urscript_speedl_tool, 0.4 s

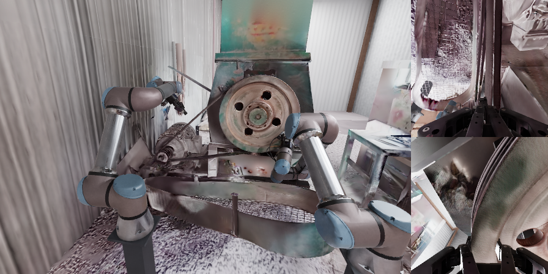R 543 399 1218, 41 -40 82, -87 -45 22, 43. L -144 312 1417, 67 74 -7, 18 -7 98, 0. Camera 1160, 0 33 94, 100 0 0

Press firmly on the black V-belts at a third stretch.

speedl(in_tool([0.131, 0.020, -0.063, 0.25, 0.23, 0.58]), a=5) # right
rq_move(245) # right
speedl(in_tool([0.000, 0.000, 0.000, 0.00, 0.00, 0.00]), a=5) # left
rq_move(254) # left
